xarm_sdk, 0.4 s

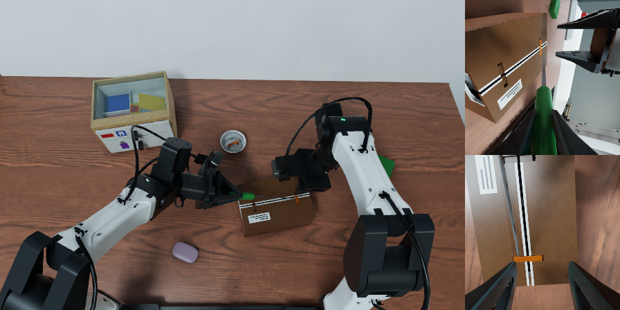R 319 -188 138, -6 31 -95, 99 13 -2, 49. L 273 -35 171, -2 -91 -41, 6 -41 91, 16. Camera 18 -35 879, 46 1 -89, 2 -100 -1
right.set_servo_cartesian([319.3, -188.3, 138.4, -179.0, -18.2, 97.4])
right.set_gripper_position(458)
left.set_servo_cartesian([273.2, -34.8, 171.1, 114.1, 3.5, 0.5])
left.set_gripper_position(146)

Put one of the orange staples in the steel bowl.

right.set_servo_cartesian([301.6, -196.0, 130.8, -179.2, -19.8, 100.7])
right.set_gripper_position(470)
left.set_servo_cartesian([273.2, -34.8, 171.1, 114.1, 3.7, 0.5])
left.set_gripper_position(0)
